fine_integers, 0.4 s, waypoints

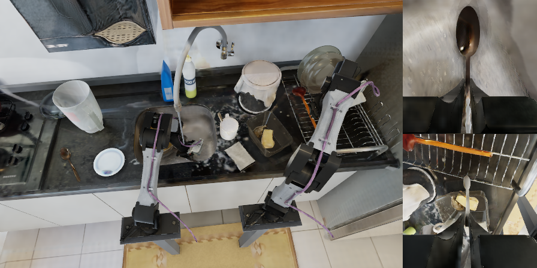R 285 -410 257, 31 -32 -90, -95 -20 -25, 7. L 344 62 -138, -33 -57 -75, -88 47 3, 8. Camera -196 34 983, 52 -3 -85, -9 -100 -2
28455,-40999,25664,22915,-19633,6992,686,34426,6217,-13792,12862,-21138,4494,790

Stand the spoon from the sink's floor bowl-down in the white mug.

28464,-40970,25653,22878,-19641,7057,0,34041,6264,-6801,15093,-22420,6023,0
